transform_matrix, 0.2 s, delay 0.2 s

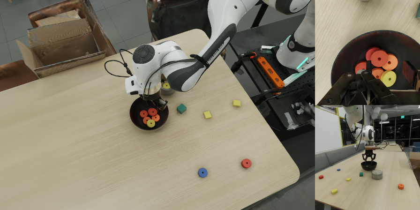R 731 72 81, -7 1 -100, -60 79 5, 50. Camera 838 505 958, -12 -44 -89, -96 29 -1
matrix: -0.794 -0.604 -0.069 0.731 -0.607 0.795 0.013 0.072 0.047 0.052 -0.998 0.081; gripper: 0.050

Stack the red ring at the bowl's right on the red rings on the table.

matrix: -0.810 -0.584 -0.054 0.735 -0.585 0.811 0.003 0.071 0.042 0.034 -0.999 0.049
